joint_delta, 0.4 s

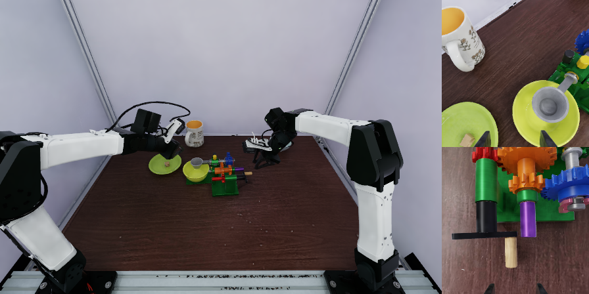R joints 25 118 101 -58 -28 -66, 377 -141 130, -1 52 -85, 100 6 3, 32. L joints -27 95 68 -12 8 14, 417 168 183, 63 -45 -63, -65 -75 -11, 39. Camera -171 6 665, 77 -1 -63, 0 -100 1

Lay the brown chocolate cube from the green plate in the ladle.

R507522517480504496501 L572711725213367219501
